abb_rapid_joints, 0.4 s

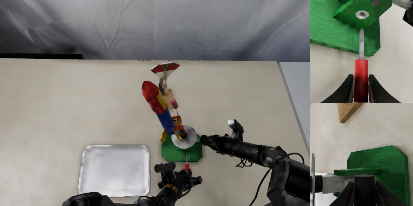R joints -24 104 -33 79 56 -76, 296 -235 89, 43 69 -58, -2 -63 -78, 23. L joints -81 121 -63 -74 -30 -11, 189 -162 45, 59 -53 -61, -2 -77 64, 14. Camera -4 -3 926, 48 -5 -88, -2 -100 4
T_ROB_R: MoveAbsJ [-23.6,103.6,-32.5,79.3,56.0,-76.4], vmax, fine, tool0;
T_ROB_R: g_MoveTo 23.3;
T_ROB_L: MoveAbsJ [-80.6,121.4,-62.5,-73.9,-29.7,-11.3], vmax, fine, tool0;
T_ROB_L: g_MoveTo 14.5;

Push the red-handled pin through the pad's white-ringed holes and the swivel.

T_ROB_R: MoveAbsJ [-25.0,107.7,-32.5,80.8,58.2,-80.5], vmax, fine, tool0;
T_ROB_R: g_MoveTo 0.0;
T_ROB_L: MoveAbsJ [-80.2,121.2,-62.8,-75.0,-30.3,-9.9], vmax, fine, tool0;
T_ROB_L: g_MoveTo 0.0;
